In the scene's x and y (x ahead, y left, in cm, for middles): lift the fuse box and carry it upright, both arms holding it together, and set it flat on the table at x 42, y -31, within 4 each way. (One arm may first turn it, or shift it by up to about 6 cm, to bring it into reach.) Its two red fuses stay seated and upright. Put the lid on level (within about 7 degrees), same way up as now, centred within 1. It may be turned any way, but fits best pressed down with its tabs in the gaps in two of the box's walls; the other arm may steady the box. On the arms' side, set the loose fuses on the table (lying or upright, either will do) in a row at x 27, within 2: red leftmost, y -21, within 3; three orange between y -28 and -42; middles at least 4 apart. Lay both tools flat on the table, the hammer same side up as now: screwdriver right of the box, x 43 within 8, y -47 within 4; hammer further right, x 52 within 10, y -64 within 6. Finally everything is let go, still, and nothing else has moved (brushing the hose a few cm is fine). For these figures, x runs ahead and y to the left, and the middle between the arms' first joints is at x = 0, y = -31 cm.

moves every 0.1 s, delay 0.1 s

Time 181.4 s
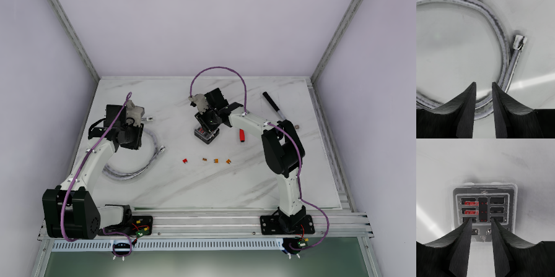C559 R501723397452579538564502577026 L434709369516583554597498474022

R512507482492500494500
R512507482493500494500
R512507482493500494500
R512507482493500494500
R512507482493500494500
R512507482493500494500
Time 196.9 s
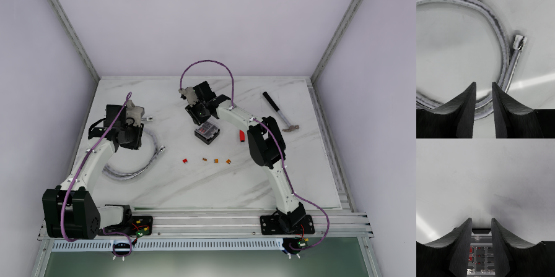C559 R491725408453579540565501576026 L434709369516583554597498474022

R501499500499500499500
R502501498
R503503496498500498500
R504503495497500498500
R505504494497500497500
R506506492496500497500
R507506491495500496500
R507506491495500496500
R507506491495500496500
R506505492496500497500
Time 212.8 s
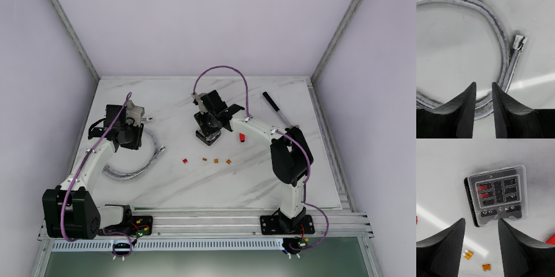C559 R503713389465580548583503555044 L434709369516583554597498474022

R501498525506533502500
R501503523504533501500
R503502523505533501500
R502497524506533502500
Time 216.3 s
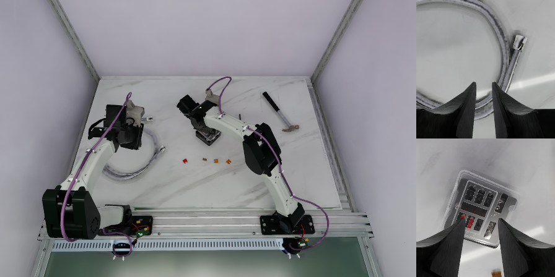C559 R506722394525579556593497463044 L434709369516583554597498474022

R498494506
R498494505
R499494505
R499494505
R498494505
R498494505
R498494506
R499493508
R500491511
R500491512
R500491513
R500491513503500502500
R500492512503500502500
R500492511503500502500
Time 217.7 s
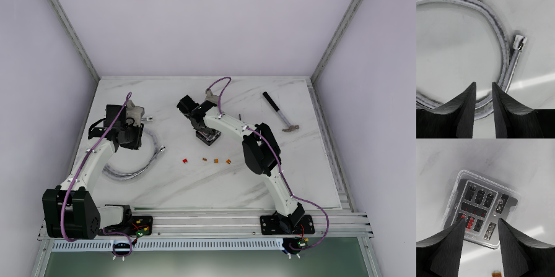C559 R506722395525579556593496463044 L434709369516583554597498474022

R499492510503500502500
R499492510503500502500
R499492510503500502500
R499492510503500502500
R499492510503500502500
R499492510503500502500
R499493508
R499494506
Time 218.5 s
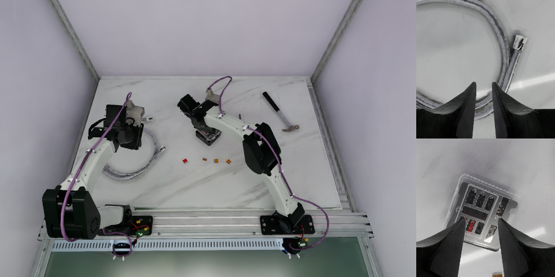C559 R507722396525578557593498462044 L434709369516583554597498474022

R499496503
R499496502
R499496502
R499496502
R499496502
R499496502
R499496502
R499496502
R499497501
R499497501
R499497501
R499497501
R499497501
R499498501
R500498501
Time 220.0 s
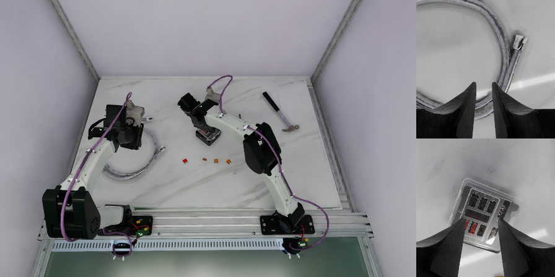C559 R506721397524578558593499463044 L434709369516583554597498474022

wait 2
R501500501
R502501502500500500500
R502503501499500499500
R502505500
R500507498
R499509497498499498500
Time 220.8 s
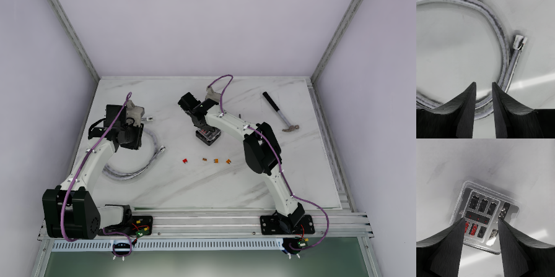C559 R507721398524578558593499463044 L434709369516583554597498474022

R498508495498499498500
R496508493497498498500
R496506493498498498500
R496503492498498498500
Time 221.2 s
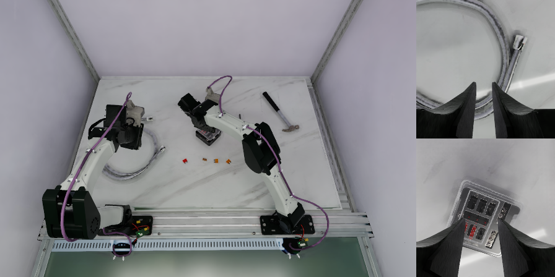C559 R507722398525578558593498463044 L434709369516583554597498474022

R496503491498498498500
R495503490498498498500
R496503490498498498500
R496503491498498498500
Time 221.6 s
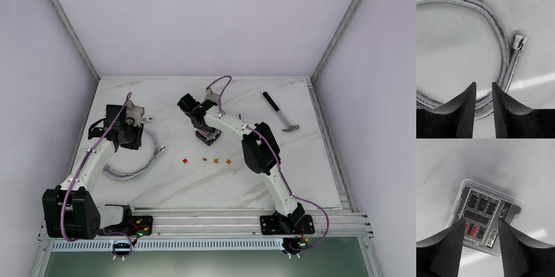C559 R506722397525578558593498463044 L434709369516583554597498474022

R498503491498498498500
R498503492498499498500
R499503492498499498500
R498503492498499498500
R498503492498499498500
R498503492498499498500
R499503492498499498500
R499503492497499498500
R499503492498499498500
R499503494
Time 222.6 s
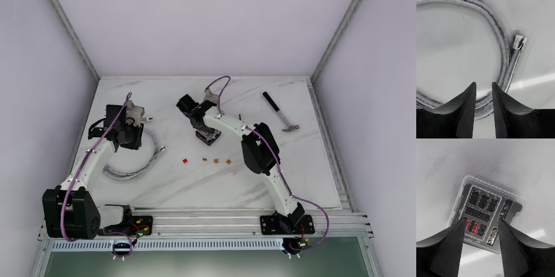C559 R505722397525578558593497464044 L434709369516583554597498474022

R500503494
R500503494
R500503494
R500503494
R500503494
R500503494
R501503496
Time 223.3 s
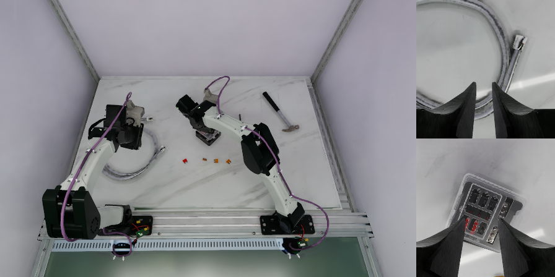C559 R505722396525578558593496465044 L434709369516583554597498474022

R501503498
R502503499
R502503499
R502502499
R502502499
R502502499
R501495500500500501500
R500487501502500503500
R500481502503500504500
R499475502504500505500
R501475504504501505500
R503474506505501505500
R505476509505502505500
R508477511504503505500
R507481510504503505500
R507484509503503504500
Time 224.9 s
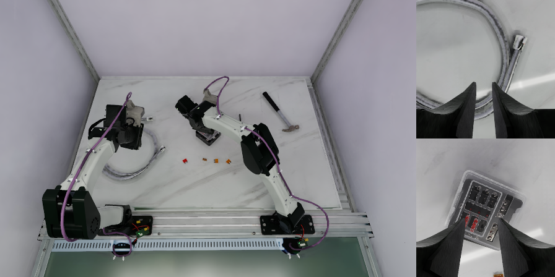C559 R505722395525578557594496465044 L434709369516583554597498474022

R506487508503502504500
R505490507502502503500
R504492507502502503500
R504494506502502502500
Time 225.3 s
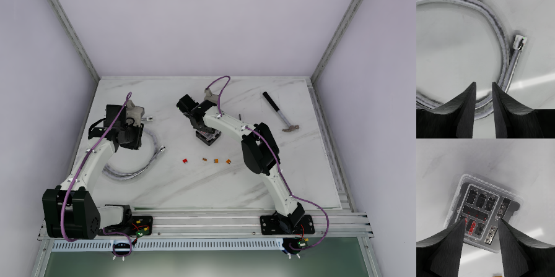C559 R506722396526578557593496464044 L434709369516583554597498474022

R504494506502502502500
R503494506502502502500
R504494506502502502500
R503494506502502502500
R503494506502502502500
R503494506502502502500
R503494506502502502500
R503494506502502502500
R503494506501501502500
R502494505
R501495504
R498494502
R497494501
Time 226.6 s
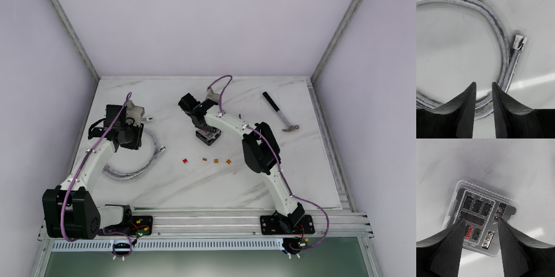C559 R508722397527578557593496462044 L434709369516583554597498474022

R497495501
R497495501
R497495501
R497495501
R497495501
R497495501
R497495501
R497495501
R498495500
R498495500
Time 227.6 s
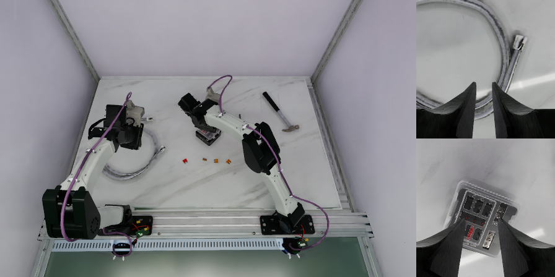C559 R507722398526578557593496462044 L434709369516583554597498474022

R498495500
R498495500
R499500498500500501500
R499504497499499499500
R499505496
R500508495497499498500
R501510494497499498500
R502512493496499497500
R502515491495499496500
R503517490495499495500
R504518490494499495500
R504518490494499495500
R504518490494499495500
R504518490494499495500
R503518490495499496500
R503516491495499496500
R503516491495499496500
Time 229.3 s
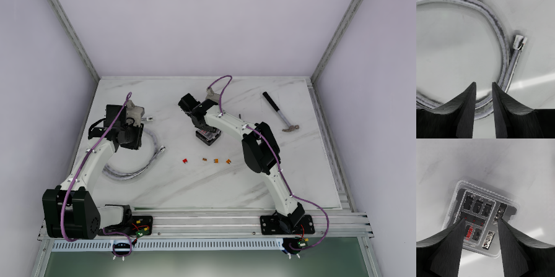C559 R508723397527578557593496462044 L434709369516583554597498474022

R503516491495499496500
R503516491495499496500
R503516491495499496500
R503516491495499496500
R503516491495499496500
R503516492495499497500
R503515492495499497500
R503515492494499498500
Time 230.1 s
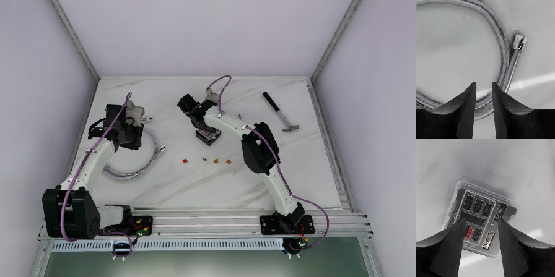C559 R508723397528577557593495462044 L434709369516583554597498474022

R503515492494499498500
R501510495497500499500
R500505498500500501500
R499505498
R499506497500500502500
R499506495500500503500
R499506494499500504500
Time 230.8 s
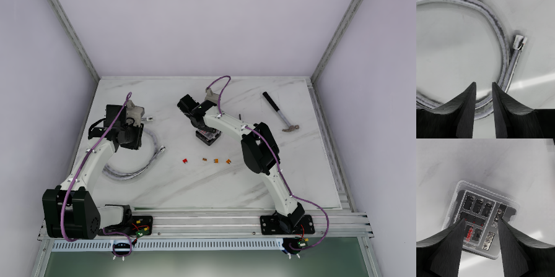C559 R508723398529576559592495462044 L434709369516583554597498474022

R498506493498500505500
R498506492498500505500
R498506492497499505500
R498506491497499505500
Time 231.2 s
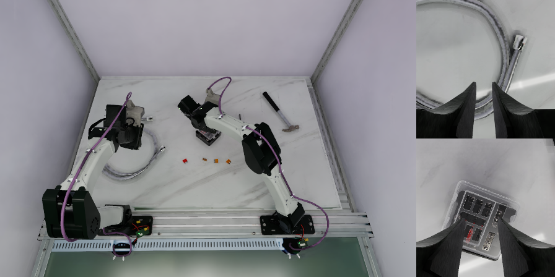C559 R508723398528575561592497462044 L434709369516583554597498474022

R497506491497499505500
R497506491497499505500
R497506490496499504500
R497506490496499504500
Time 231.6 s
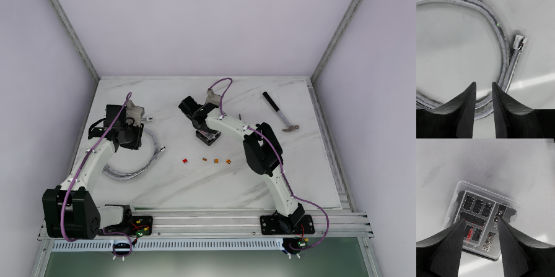C559 R508723398527574562592498462044 L434709369516583554597498474022

R496506489496499504500
R496506488496499504500
R496506489495499504500
R496506489495499503500
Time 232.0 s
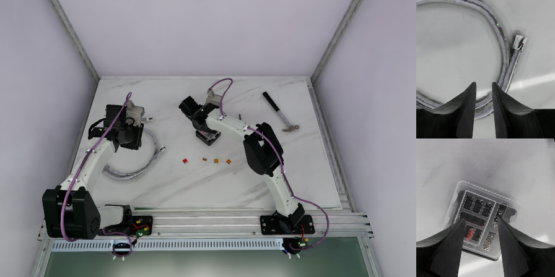C559 R508723398526574562593499462044 L434709369516583554597498474022

R497506489495500503500
R497506490495500503500
R497506490495500503500
R497506490495500503500
R497506490495499503500
R497506490495499503500
R497506490495499503500
R497506490495499503500
R497506490495499503500
R497506490495499503500
R495507486494499503500
R493507483493498504500
R493507483493498504500
R494507482492497503500
R495506481492498503500
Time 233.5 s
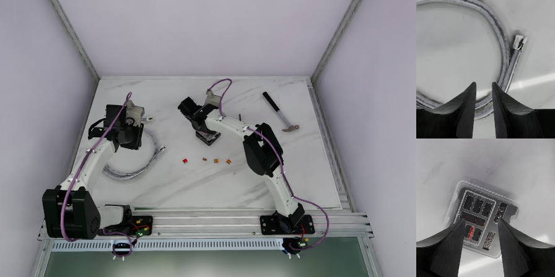C559 R507723397526574562593499463044 L434709369516583554597498474022

R496506480492498502500
R495506479492498502500
R495506479492497502500
R494506478491497502500
R495506478491497502500
R495506479491497502500
R495506479491497502500
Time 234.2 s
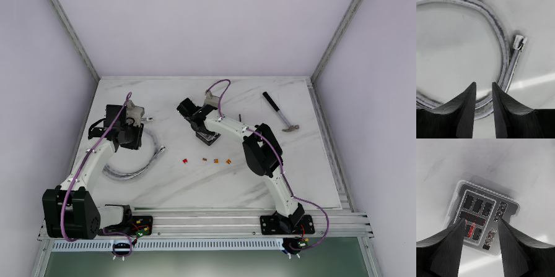C559 R506723396526574562593499463044 L434709369516583554597498474022

R495506480492497503500
R495506481492497503500
R495505484493498503500
R496504486494499503500
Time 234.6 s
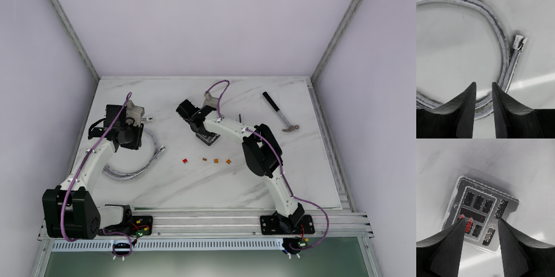C559 R506723394526575561593497465044 L434709369516583554597498474022

R496503487494499503500
R495503487494499504500
R497512485492499503500
R498520483490499501500
R499524483489499501500
R501528481488499500500
R501532480487499499500
R502535479486499499500
R503536480486499498500
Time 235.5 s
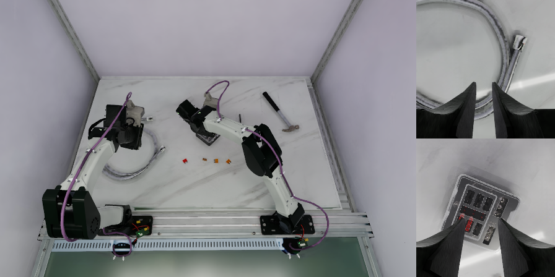C559 R506724393525576560593497465044 L434709369516583554597498474022

R504538479485499498500
R505541478485499497500
R506544477484499497500
R506545477483499497500
R506545477484499497500
R506545477484499497500
R506545477484499497500
R506545477484499497500
R506545477484499497500
R506545477484499497500
R506545477484499497500
R506545477484499497500
R501525486490499499506
R496504495496499502506
R493482502502500505505
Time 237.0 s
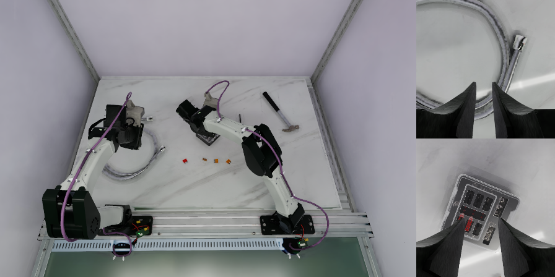C559 R506724393526576560593496464046 L434709369516583554597498474022

R489460508507500509500
R488451508509500511500
R488441509511500513500
R491431507511500513500
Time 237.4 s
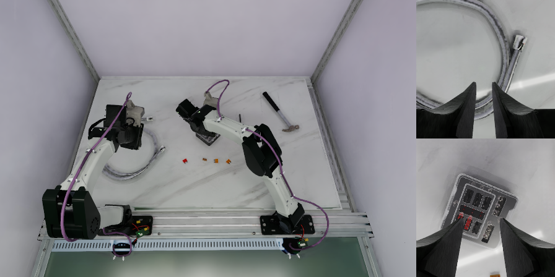C559 R506723393526576559593496465049 L434709369516583554597498474022

R494421506510500512500
R494426506510500512500
R508436500508498510500
R525451491505495507500
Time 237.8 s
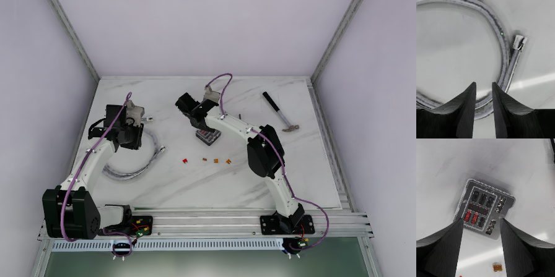C559 R505713394523575562594501465049 L434709369516583554597498474022

R534460488503494505500
R536466490504492506500
R535470497505491508500
R535477495505490507500
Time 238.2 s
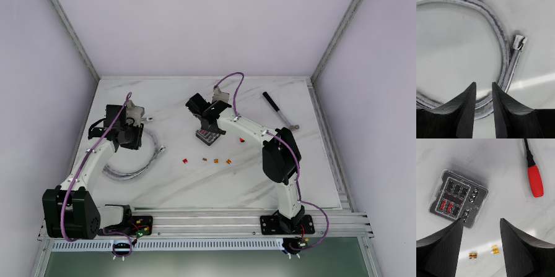C559 R516709387522577560595497470049 L434709369516583554597498474022

R523477500506491508500
R521474501507490508500
R522473502507488509500
R529475499507488509500
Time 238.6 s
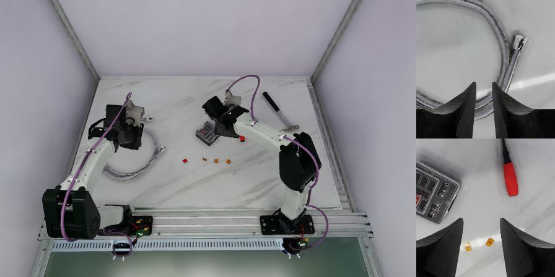C559 R528711382518579558597494477049 L434709369516583554597498474022

R534473498507487509500
R532472499508487509500
R530473499508486508500
R530476499508485507500
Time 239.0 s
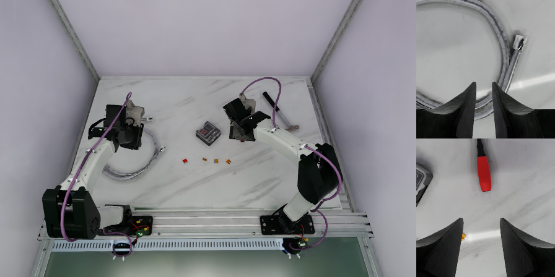C559 R542710377512582557599495486049 L434709369516583554597498474022

R531478498508485506500
R531479498508484506500
R531478498508484506500
R532478498508484505500
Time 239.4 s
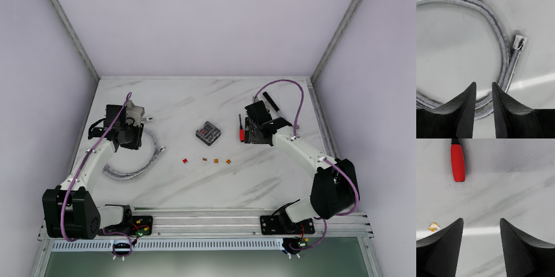C559 R555710373506583555600496495049 L434709369516583554597498474022

R525479500508485505500
R522480500508485504500
R519482500508485504500
R517484499508487503500
